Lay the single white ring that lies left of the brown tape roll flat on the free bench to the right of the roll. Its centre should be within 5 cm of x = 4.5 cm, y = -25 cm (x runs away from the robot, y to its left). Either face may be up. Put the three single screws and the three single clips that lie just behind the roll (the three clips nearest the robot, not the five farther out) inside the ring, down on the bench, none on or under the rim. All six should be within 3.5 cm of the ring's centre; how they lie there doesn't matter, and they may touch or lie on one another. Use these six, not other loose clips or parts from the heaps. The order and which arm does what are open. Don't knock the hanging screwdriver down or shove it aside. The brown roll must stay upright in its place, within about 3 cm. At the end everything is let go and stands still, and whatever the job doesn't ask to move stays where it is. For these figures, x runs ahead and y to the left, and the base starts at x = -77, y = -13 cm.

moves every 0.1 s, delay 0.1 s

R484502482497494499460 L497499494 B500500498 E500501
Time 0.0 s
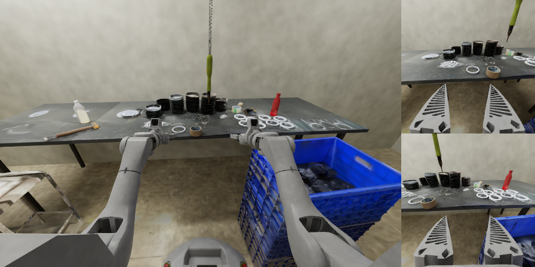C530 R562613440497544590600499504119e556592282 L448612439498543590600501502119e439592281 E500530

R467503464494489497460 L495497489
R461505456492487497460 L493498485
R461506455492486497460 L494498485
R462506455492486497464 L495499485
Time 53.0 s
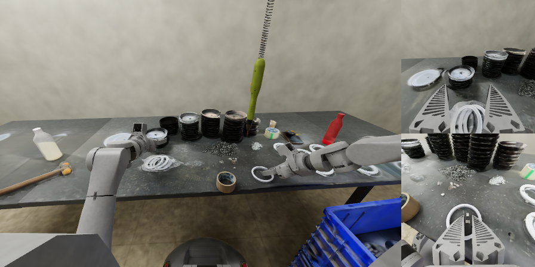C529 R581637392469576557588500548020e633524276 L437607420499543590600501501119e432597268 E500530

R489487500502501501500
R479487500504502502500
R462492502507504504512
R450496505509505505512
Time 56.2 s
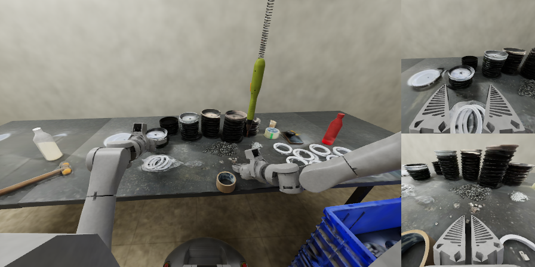C529 R546639404470557577593500536013e623536297 L437607420499543590600501501119e432597268 E500530

R498500499500500500495
R498500498500499500495
R498500498500499500495
R498500498500499500495
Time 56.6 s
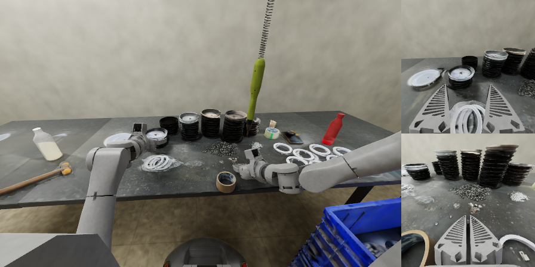C529 R546639404471557577593499536008e623535297 L437607420499543590600501501119e432597268 E500530

R498500498500499500495
R498495498500499500507
R498491498
R502487497499499500500
R507484495498500499500
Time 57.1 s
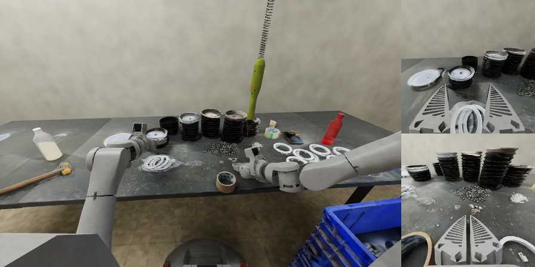C529 R546636403470557576593500537008e624534296 L437607420499543590600501501119e432597268 E500530

R508487496
R506493497
R506498495498499500500
R505498495
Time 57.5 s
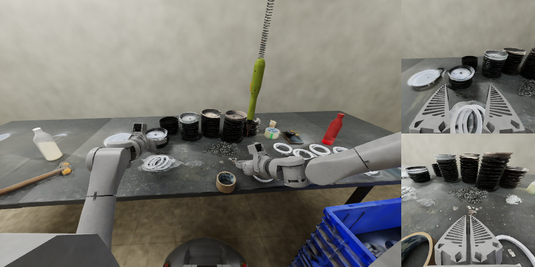C529 R549632402471559575593500537008e626531293 L437607420499543590600501501119e432597268 E500530

R506496496
R504498495499500499500
R500499497
R499500498
